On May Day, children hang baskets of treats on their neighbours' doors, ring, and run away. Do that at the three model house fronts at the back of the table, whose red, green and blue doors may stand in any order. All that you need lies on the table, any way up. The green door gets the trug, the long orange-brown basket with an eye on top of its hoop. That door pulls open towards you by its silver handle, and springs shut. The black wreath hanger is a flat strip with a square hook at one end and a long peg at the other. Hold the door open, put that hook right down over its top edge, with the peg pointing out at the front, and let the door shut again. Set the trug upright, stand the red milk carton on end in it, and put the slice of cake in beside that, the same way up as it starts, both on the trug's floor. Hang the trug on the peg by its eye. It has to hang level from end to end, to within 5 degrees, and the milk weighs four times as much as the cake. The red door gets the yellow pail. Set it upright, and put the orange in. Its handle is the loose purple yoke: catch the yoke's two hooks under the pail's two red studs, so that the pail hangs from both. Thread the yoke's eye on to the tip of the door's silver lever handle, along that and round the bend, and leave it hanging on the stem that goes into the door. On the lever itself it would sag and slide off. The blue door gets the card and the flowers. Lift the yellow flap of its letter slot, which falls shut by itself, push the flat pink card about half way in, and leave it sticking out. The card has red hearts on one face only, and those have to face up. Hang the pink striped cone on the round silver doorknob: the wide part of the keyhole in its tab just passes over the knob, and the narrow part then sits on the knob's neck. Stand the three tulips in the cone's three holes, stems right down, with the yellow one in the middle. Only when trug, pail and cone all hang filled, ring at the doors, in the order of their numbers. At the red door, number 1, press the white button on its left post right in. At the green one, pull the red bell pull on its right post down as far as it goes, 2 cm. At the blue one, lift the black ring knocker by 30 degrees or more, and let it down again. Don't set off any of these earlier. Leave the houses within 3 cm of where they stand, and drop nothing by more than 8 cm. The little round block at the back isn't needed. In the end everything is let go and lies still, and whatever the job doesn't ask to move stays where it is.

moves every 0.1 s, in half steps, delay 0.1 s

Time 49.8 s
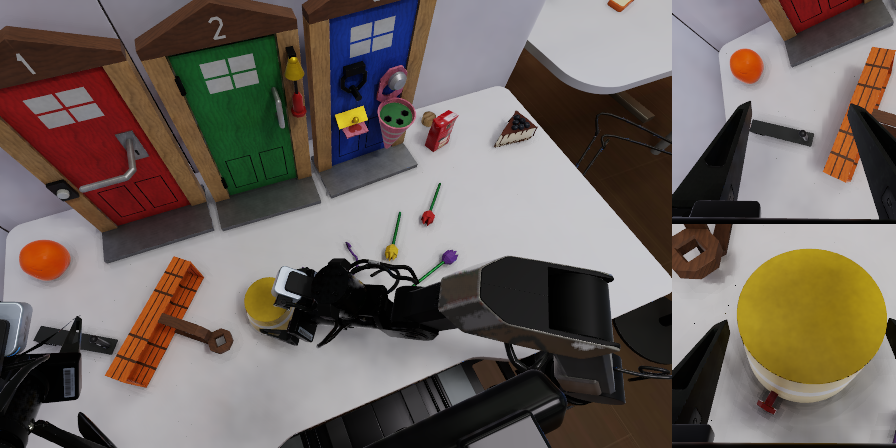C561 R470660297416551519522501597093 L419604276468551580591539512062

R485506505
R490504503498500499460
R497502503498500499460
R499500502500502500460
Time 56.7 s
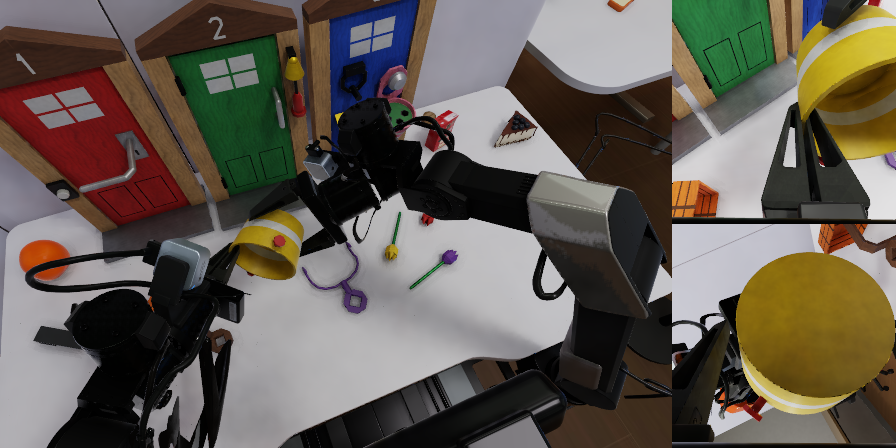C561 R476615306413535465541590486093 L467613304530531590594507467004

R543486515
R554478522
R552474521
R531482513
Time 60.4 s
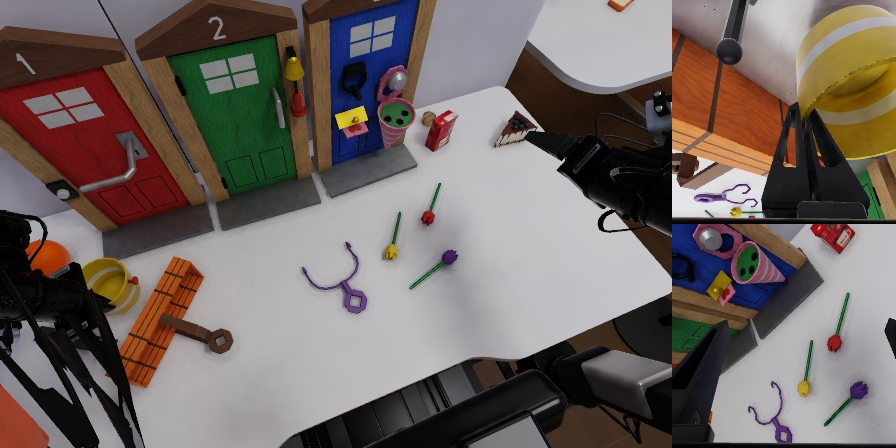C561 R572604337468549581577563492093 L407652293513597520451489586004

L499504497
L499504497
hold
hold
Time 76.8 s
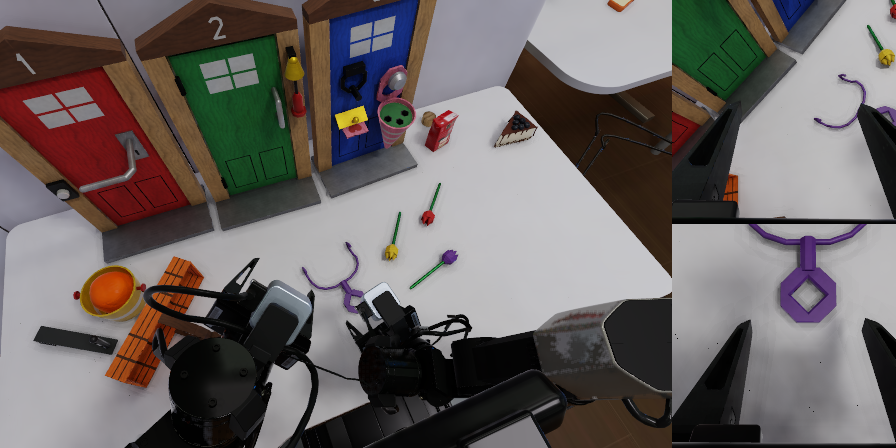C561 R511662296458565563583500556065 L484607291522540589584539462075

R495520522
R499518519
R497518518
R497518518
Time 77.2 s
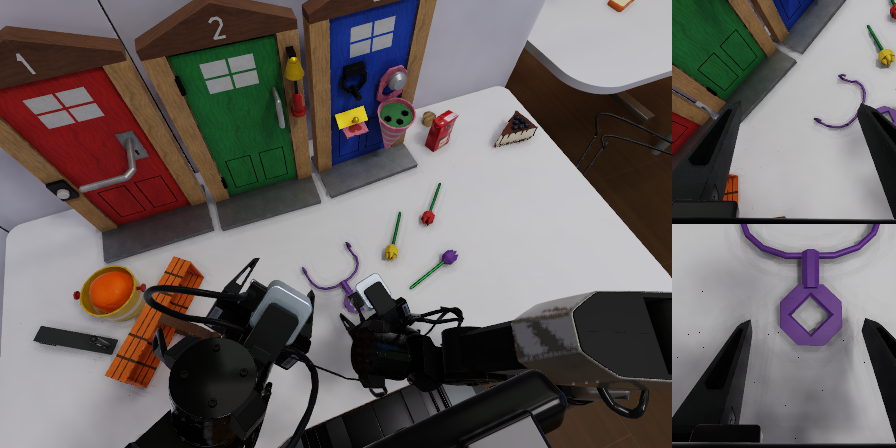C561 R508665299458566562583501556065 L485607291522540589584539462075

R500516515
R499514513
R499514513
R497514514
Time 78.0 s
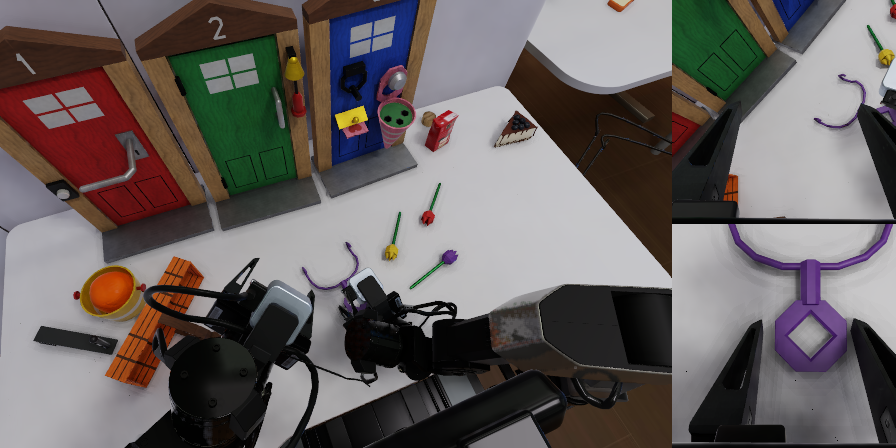C561 R507669303458567562583500556047 L485607291522540589584539462075

R503502503500502500460
R501502503500502500460
R501502503500502500460
hold
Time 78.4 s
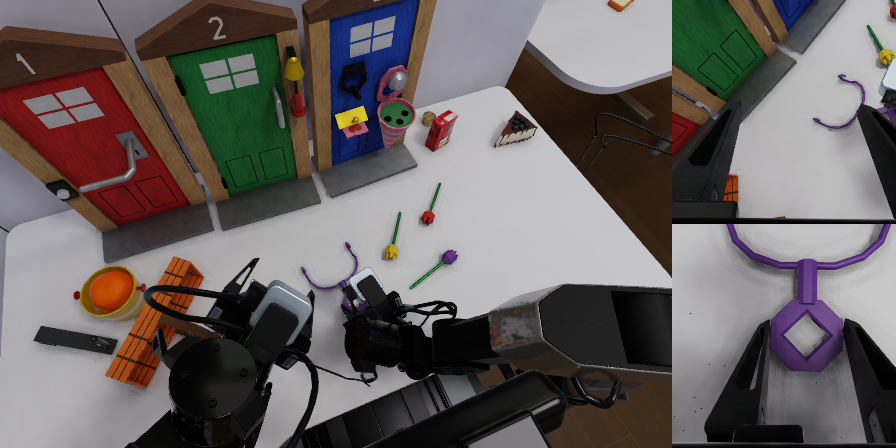C561 R507669303458567562583500556042 L485607291522540589584539462075

hold
hold
hold
R500478500 L504504521503498499460
R500454500 L511508543503498499460
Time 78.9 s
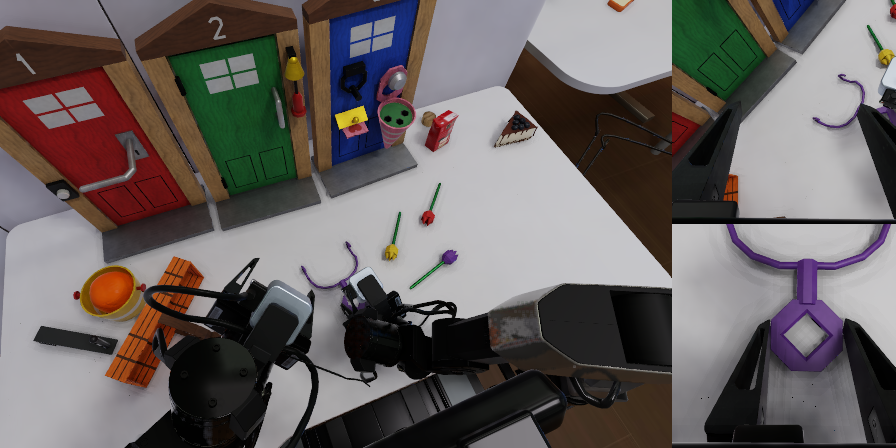C561 R507669303459567562583500555042 L485607291523539589584539462068

R499434502491504505490 L512518557501498498472
R490416503484508513490 L512520557498498499491
R484416507470516520490 L508510540
R482422508458520524490 L505504526
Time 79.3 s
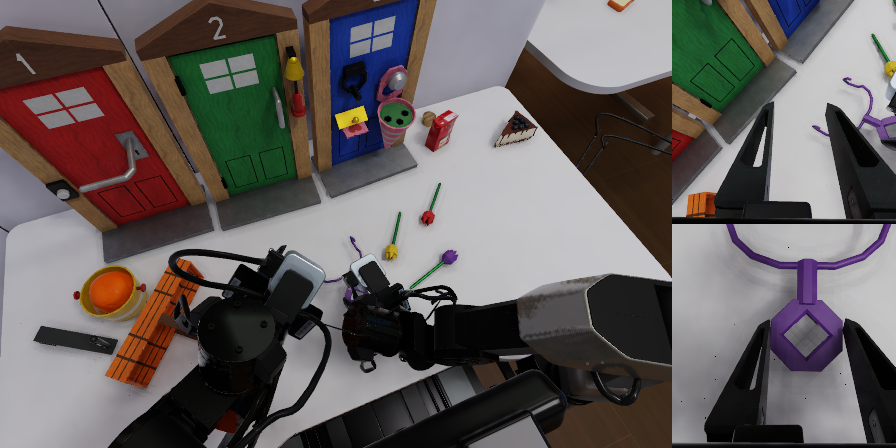C561 R507661303461573557586506551042 L488611300522540589584539462034

R483430515451524525490 L500498511
R482434517448528526490 L498496506
R484436519446530526490 L497498503
R484436519446528526490 L497498501
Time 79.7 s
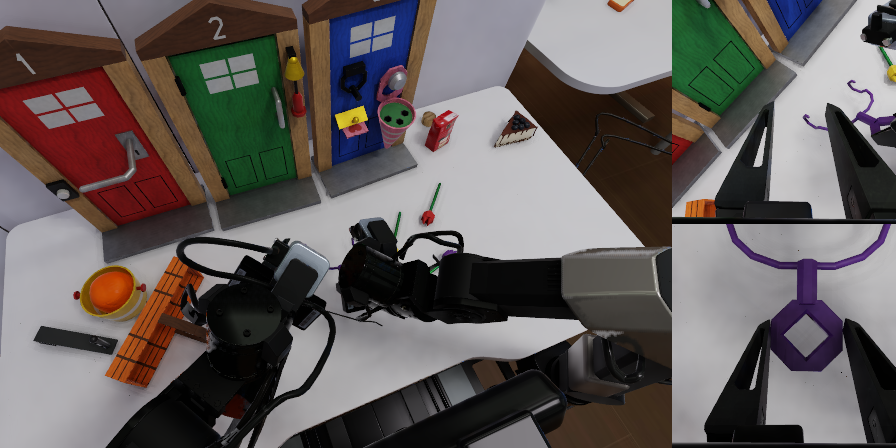C561 R504649304457585531590538523042 L488611302522540589584539462034

R484438519446528526490
R484442519445528523490
R484444519445528523490
R483444521445528523490
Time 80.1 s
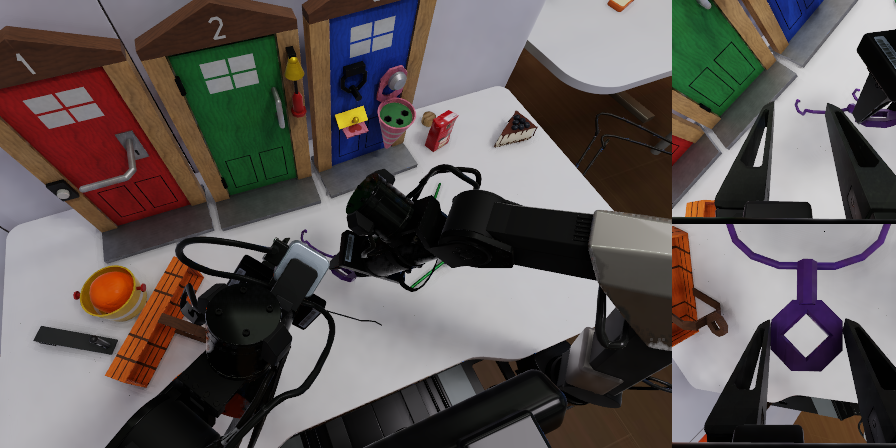C561 R500638306446584505583554486042 L488611302522539589584538462034

R485446520445528523490
R485446520447528524490
R485446520447528524490
R484444519447526524490
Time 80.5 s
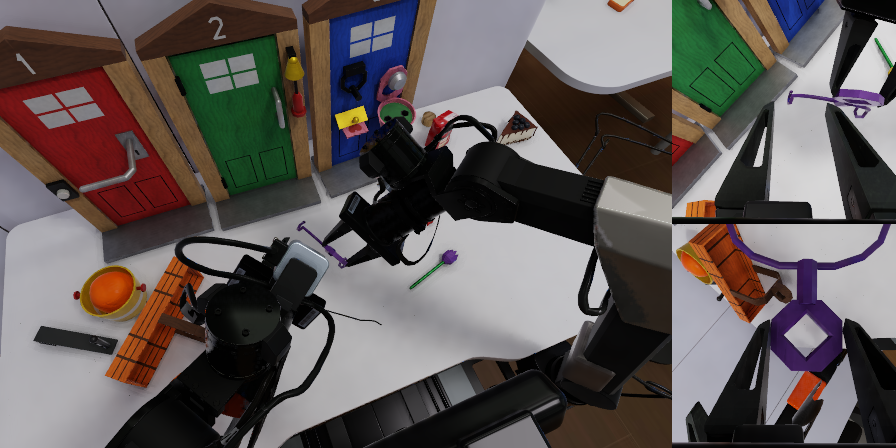C561 R498629308434574487570553452042 L488611302522539589584538462034

R484444519449526525490
R484444517447526524490
R488444514450526523490
R490448513454524522490
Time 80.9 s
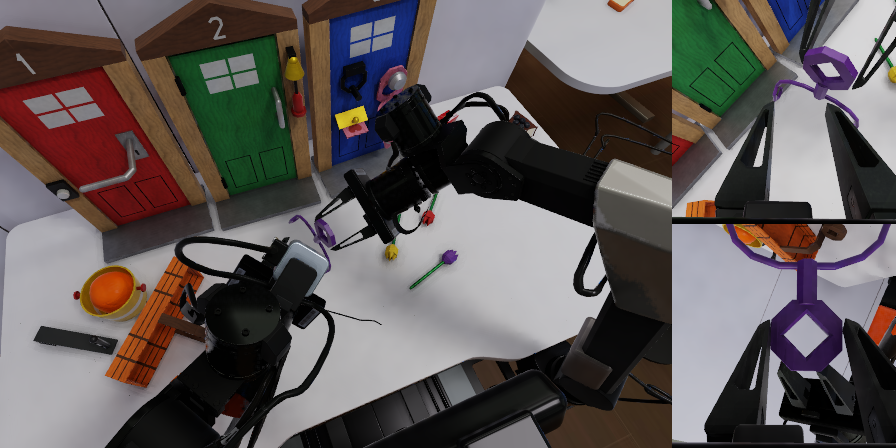C561 R494618311420555474550535421042 L488611302522539589584538462034

R493456508466518521490 L500500504
R497462503476512516490 L501502507
R501476498490506509490 L504508517
R502484496 L508514527
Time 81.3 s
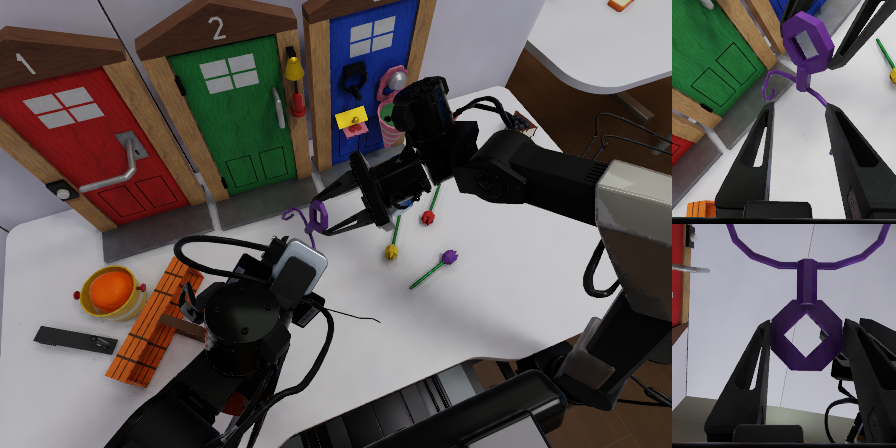C561 R492612313412540473536518409042 L488611303522539589584538463034

R502490494 L506512522
R502490496 L503506510
R502490496
R502490496
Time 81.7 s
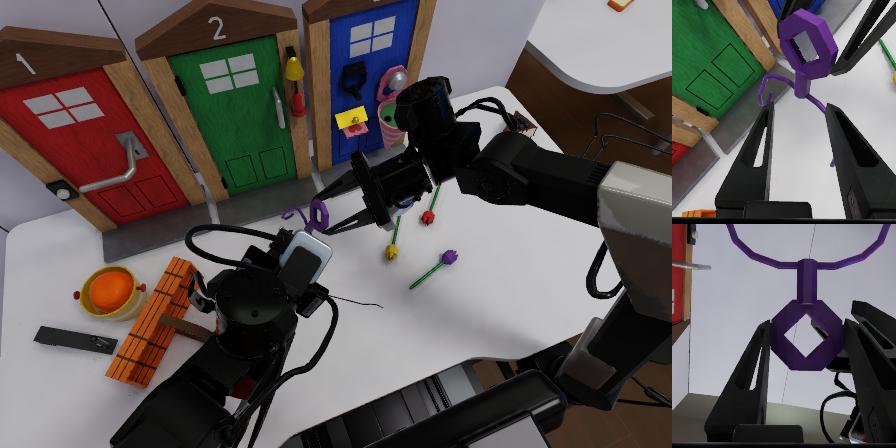C561 R492612313412539473536518408042 L489613306522540589584538462034

R502492496
R501494498
hold
hold
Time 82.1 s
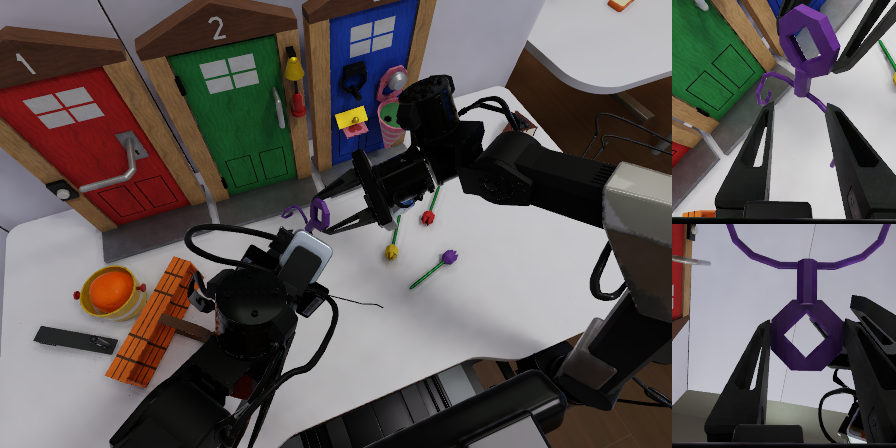C561 R493611313412538473536519408042 L489613306522539589584538462034

hold
L505508513503500499500
L512518524505502498500
L509522521
L506528517499500502500
L506516517
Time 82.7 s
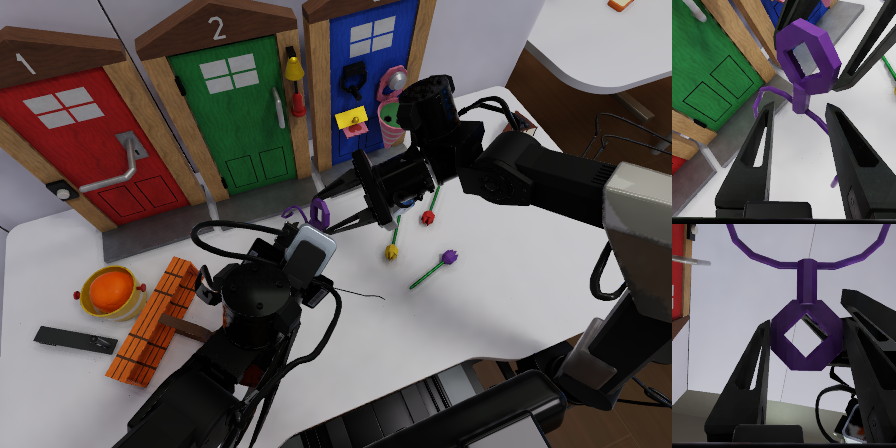C561 R493611313412538473536519408042 L490613310523536590585538463034

L506516517
L504516512500500500500
L504510512
L504508512
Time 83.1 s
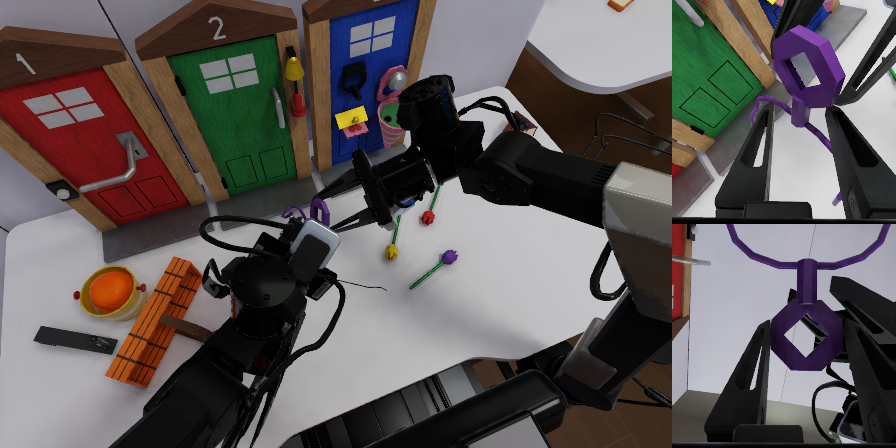C561 R493611313412538473536519408042 L491615313524534591585538464034

L505510515
L505508515
L503504510500500500467
L500504504500500500467
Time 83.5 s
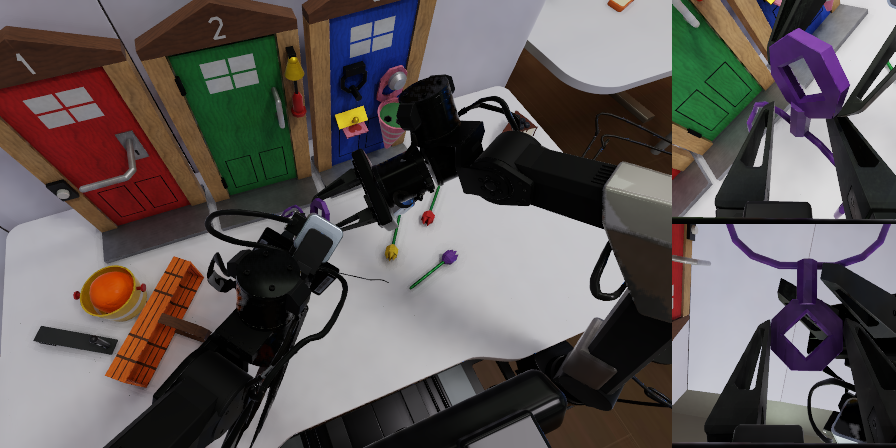C561 R493611313412538473536519408042 L492616315524535591585539463020

L499502502500500500481
L500502500498500499489
L500502500498500499490
L502502501500500500490
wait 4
R500500500500500500520
R500500500500500500520
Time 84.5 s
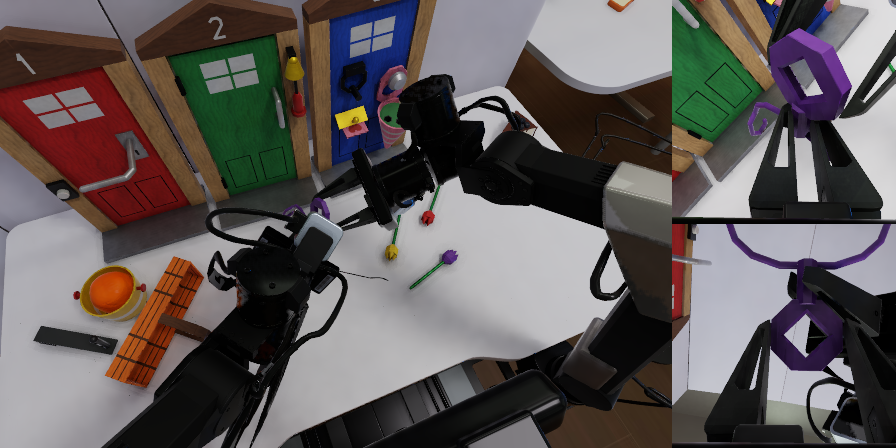C561 R493611313411538474535519408043 L492616316524535591585539463012

R500500500500500500517
hold
hold
hold
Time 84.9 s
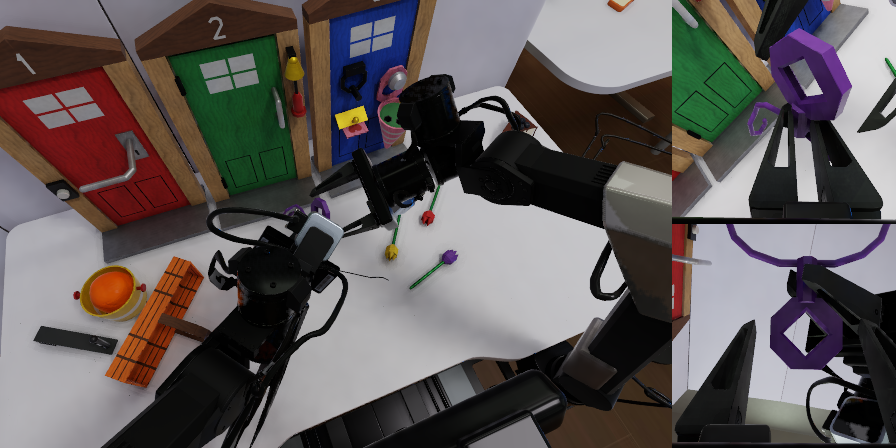C561 R493611313411538474535519408060 L492617316524535591584539463012

hold
R522490505
R545480512
R553472517
R551468519
R530480512
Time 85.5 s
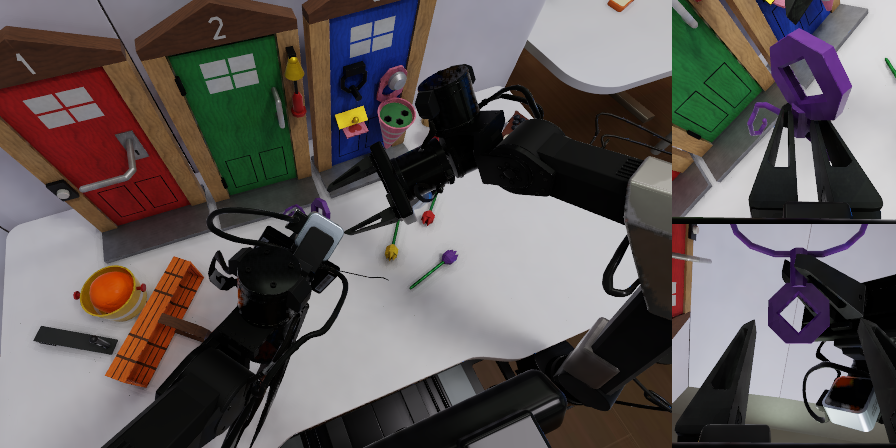C561 R501608315412539473537518409060 L492617316524535591584539463012

R512490507
R504496502
hold
hold
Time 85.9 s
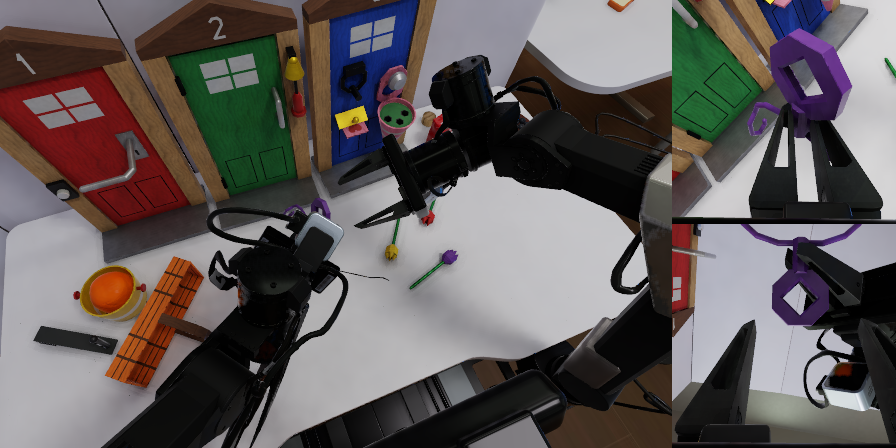C561 R502607316412539473536519408060 L492617316524535591584539463012

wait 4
R515500506510500496500 L476500495499490497490
R532502511522502489500 L454500490498480495490
R556498521534508479500 L421496481499468491490
R575494522545510475500 L399492478500460489490
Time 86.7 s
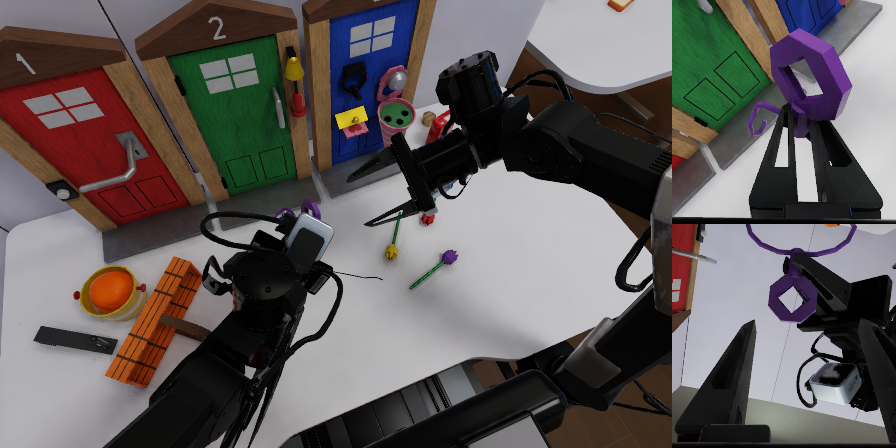C561 R508608318415549480537529412060 L485616314514535593590536474012

R589486525552510474500 L377490474502452486490
R595486526554510472500 L367490472504448484490
R600486525555510471500 L359492471505444487490
R599488523555510471500 L359494469505444487490
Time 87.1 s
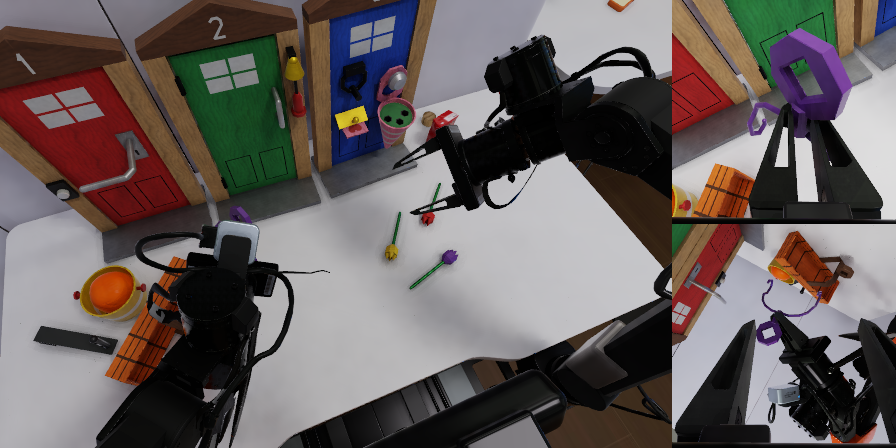C561 R526608324427568508541553426060 L460614309483532593596526508012

R599486523557510471500 L363508470508446486490
R599484523559510472500 L365522471510448487490
R599484523559510472500 L367542472509448489490
R599484521559510472500 L367550472509446489490
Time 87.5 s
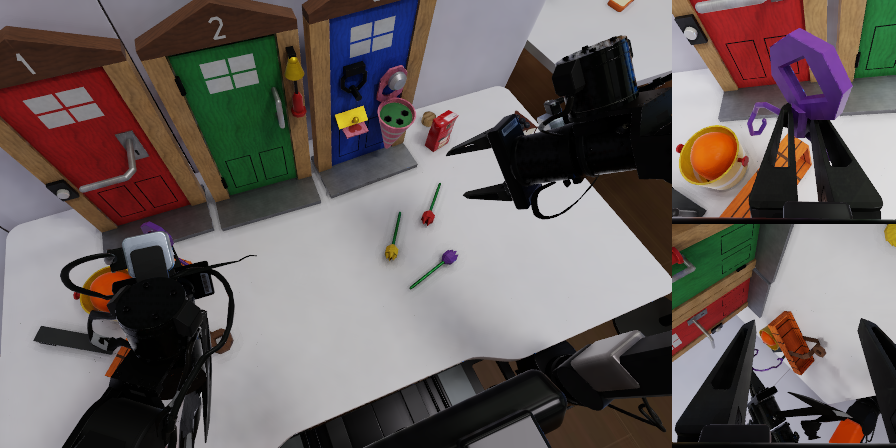C561 R543606330442573537550567446060 L437617305457530585590517540012

R598486518558510474500 L373552472511450489490
R596486518558510474500 L379554473510452491490
R586488516550510477500 L394546474507458492490
R575490511542510481500 L411540479507466494490
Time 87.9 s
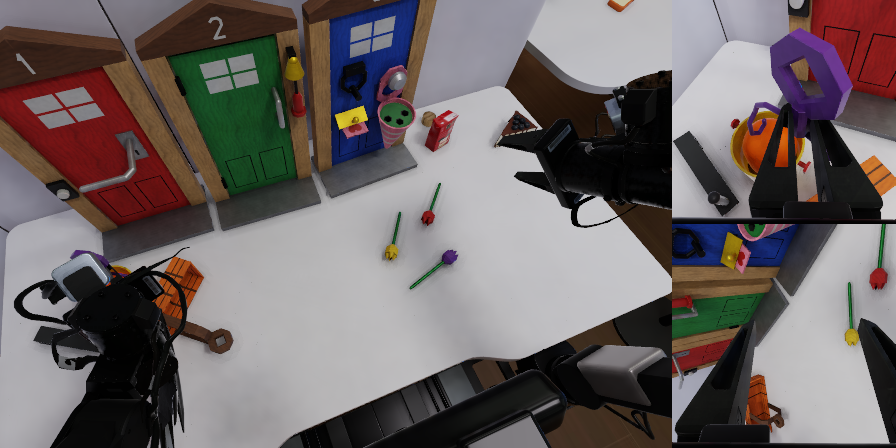C561 R561605335459562567563572472060 L413625300433527569573506568012

R557492508532508485500 L435526484506474496490
R543494505523506490500 L451522487503480497490
R524496503512504496500 L474512494503490499490
R511500500 L488506497
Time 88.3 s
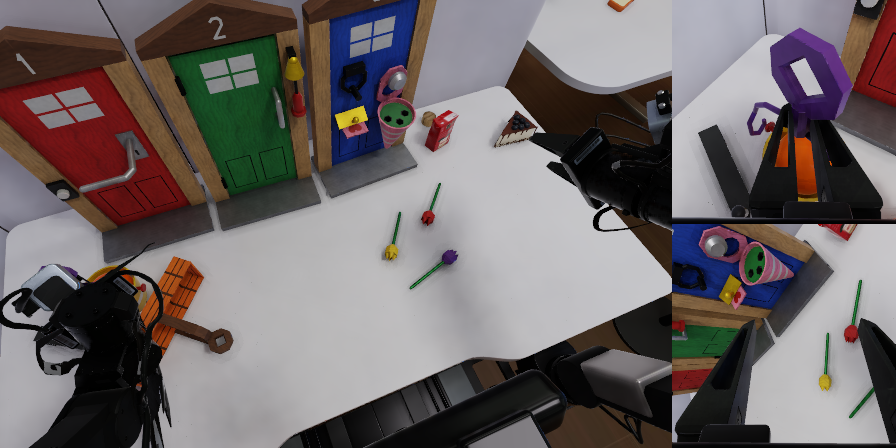C561 R571603337467551580569570484060 L401630297424527559561502579012

L496504498
L496502498
L496502498
L496502498
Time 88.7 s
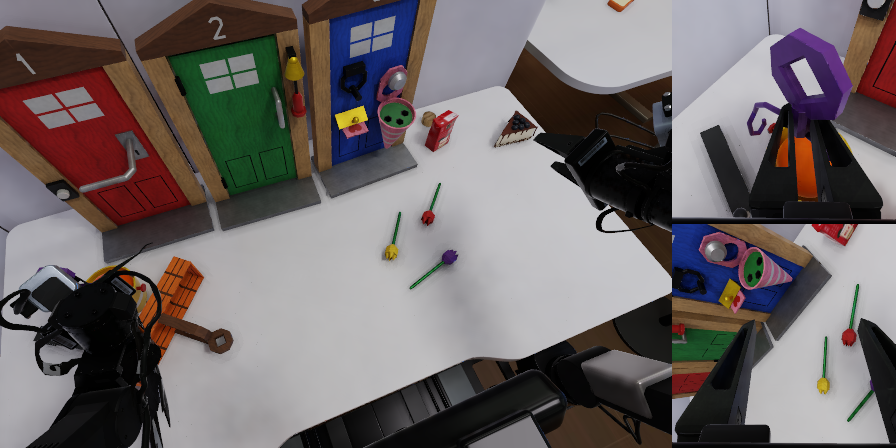C561 R572603337468550580569570484060 L401630297423526558561501579012

hold
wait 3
L501516503499502502490
L502532505501506503490
L501532503497506501490
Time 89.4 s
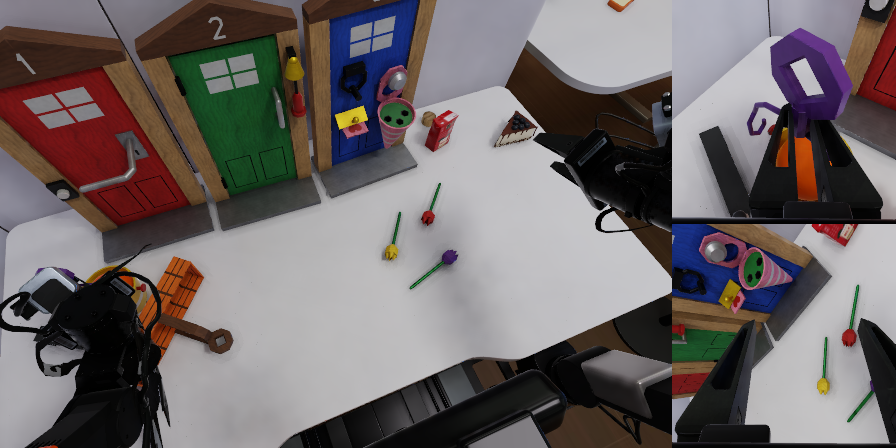C561 R572603337468550580569570484060 L401632297424525560562500579012

L498530499
L499524502
L500528500
L500520500
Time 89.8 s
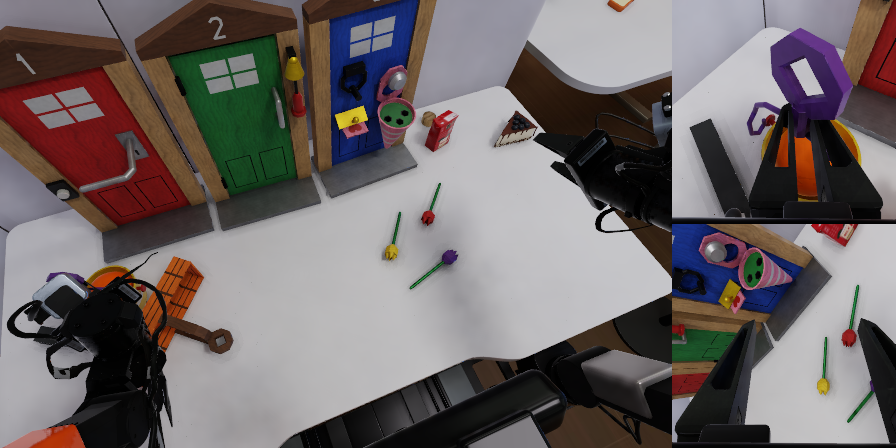C561 R572603337468550580569570484060 L400638297424525560562501578012

L500514500
L500512500
L500518500
L500518500
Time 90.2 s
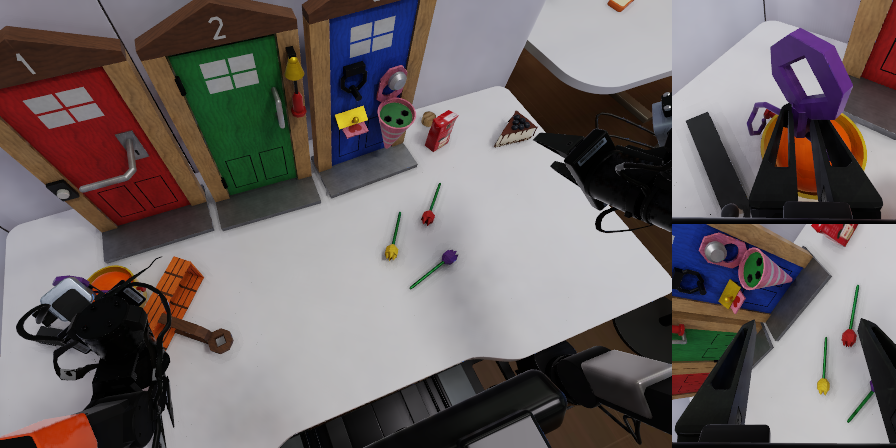C561 R572603337468550580569570484060 L400640297424525560562501578012

L500518500
L500514500
L502508501
hold
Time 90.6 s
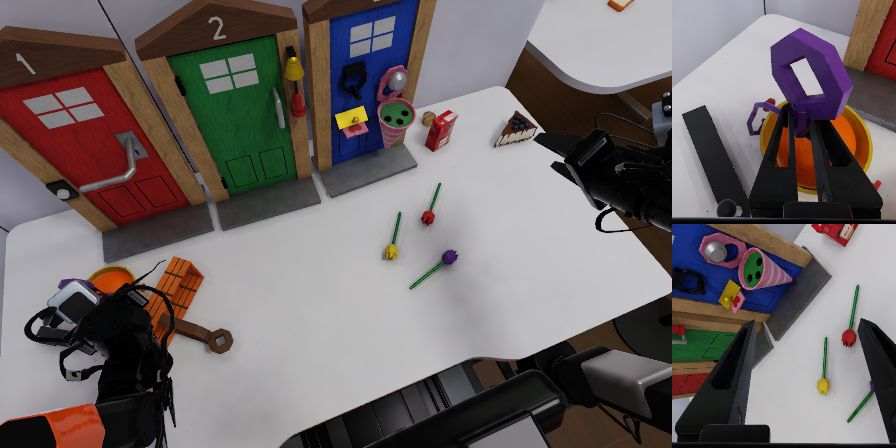C561 R572603337468550580569570484060 L400643297424526560562501578012

hold
hold
L501498507501500503490
L502496516503500503490
L502500520
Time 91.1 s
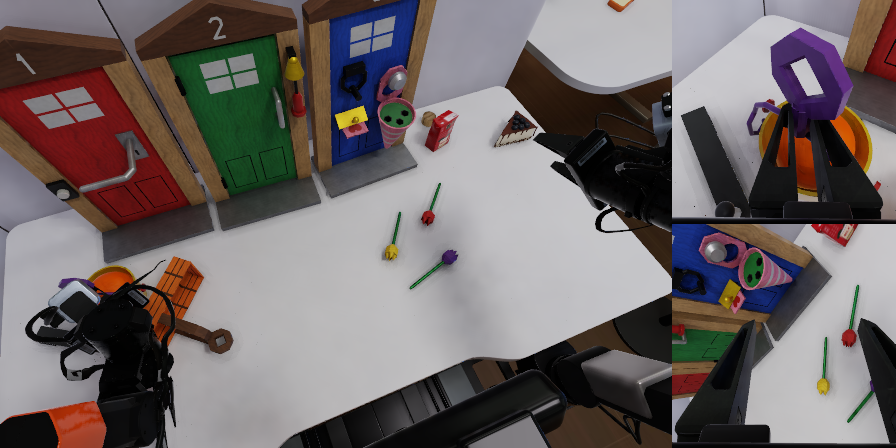C561 R572603337468550580569570484060 L400643298424525560562501578012

L500500522
L499498523
L499498523
L500490515
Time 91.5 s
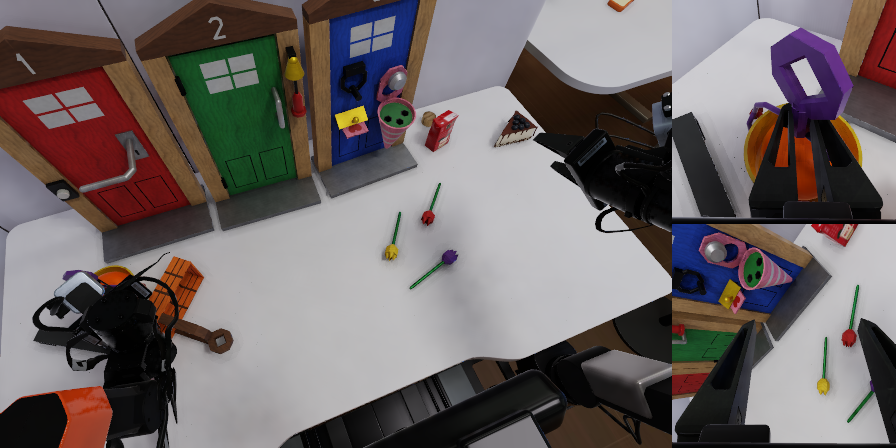C561 R572603337468550580569570484060 L400643302424524560562501578012

L501482509
L500476504
L502470501
L503466499
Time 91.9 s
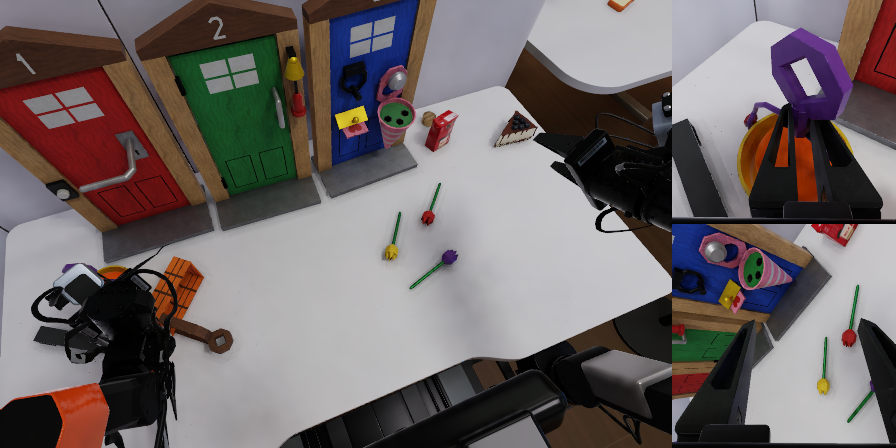C561 R572603337468550580569570484060 L400641303424525560562502578012

L502462501
L502454501
L500450500
L502460501
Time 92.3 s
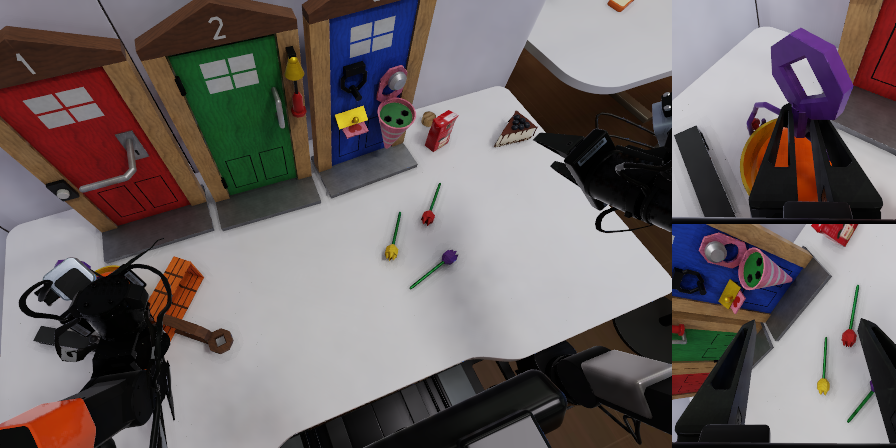C561 R572603337468550580569570484060 L400636303424526560562503578012

L501476503
L501490503
L502492501
L501490503
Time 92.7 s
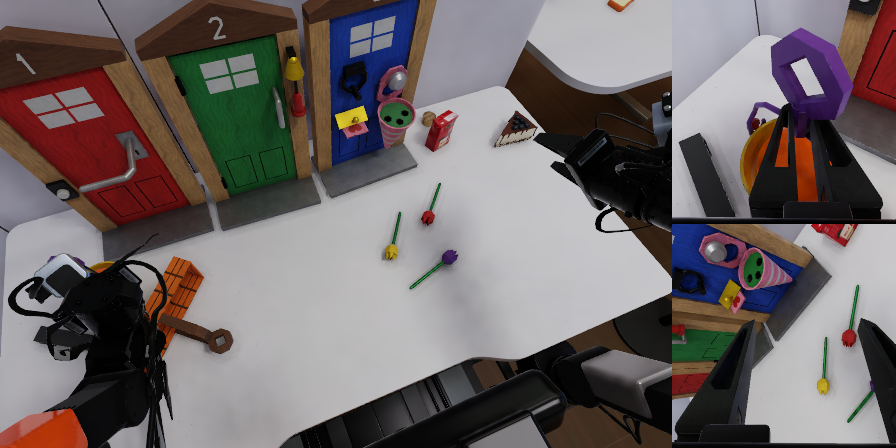C561 R572603337468550580569570484060 L400634303424526560562502578012

L501490503
L500492500
L500494500
hold
hold
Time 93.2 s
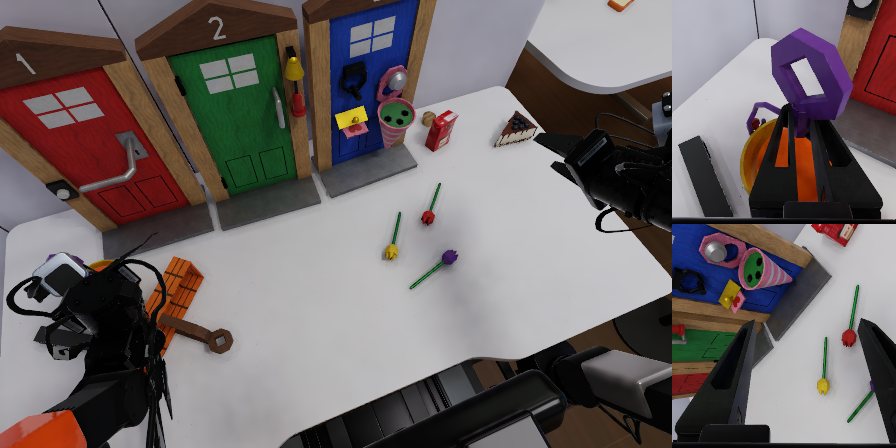C561 R572603337468550580569570484060 L400632303424525560562502578012

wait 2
L500498506500512500490
L497496514500524500490
L491490516500532500490
L491488518500534500490
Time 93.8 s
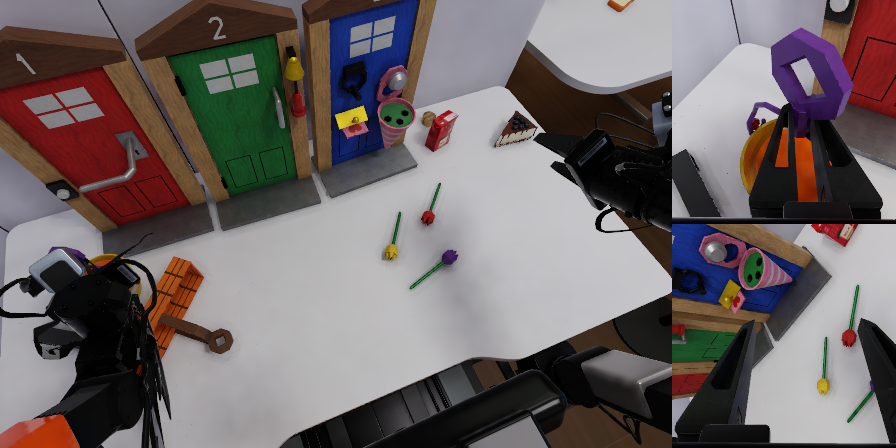C561 R572603337468550580569570484060 L401631306433525570572502569012

L490490520500536500490
L492494520498536499490
L488490519501534498490
L489490521501536498490
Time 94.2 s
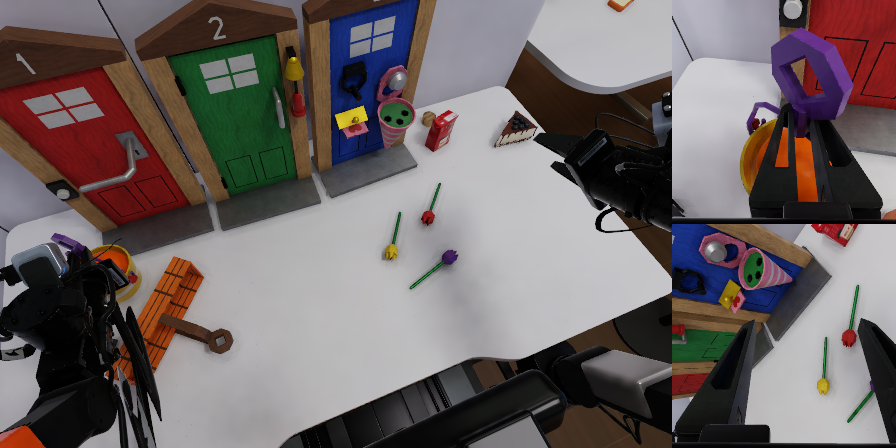C561 R572603337468550580569570484060 L401630311458526587590501543012

L486490523500536500490
L486494523498536499490
L488494523498536499490
L488492523498536499490
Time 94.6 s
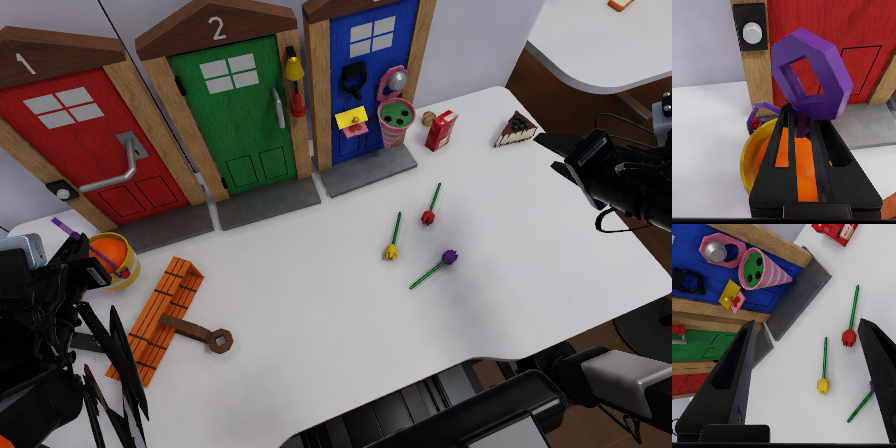C561 R572603337468550580569570484060 L401627316484526595599501516012

L488492523498536499490
L486492524499536497490
L488492525499536497490
L488492525498536499490
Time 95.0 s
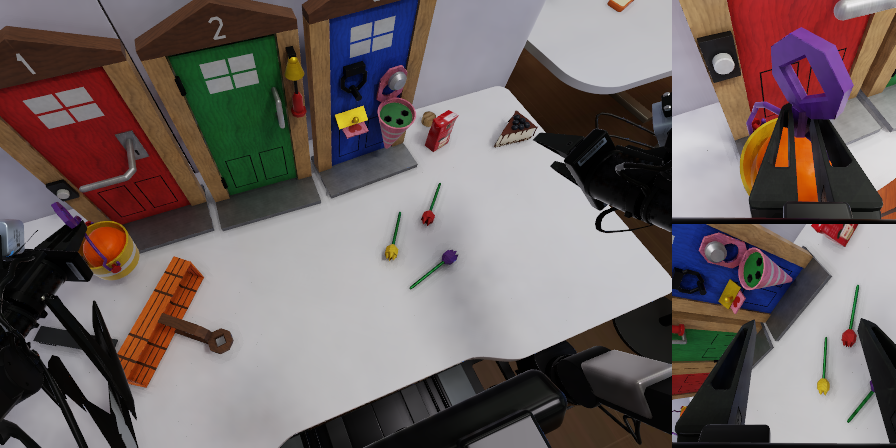C561 R572603337468550580569570484060 L401625320508527596600500491012

L490492524498536499490
L488490523499536497490
L490494520499530497490
L489496517499524497490
